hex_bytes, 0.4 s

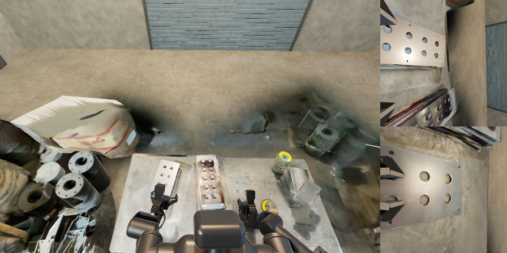R 336 1244 444, 3 72 69, 100 -1 -2, 37. L -136 1087 439, 15 60 79, 99 -2 -17, 107. Camera 1264, 0 76 65, 100 0 0

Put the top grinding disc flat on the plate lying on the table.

8AD81E76D7F88077FEA4B800800800800800800000
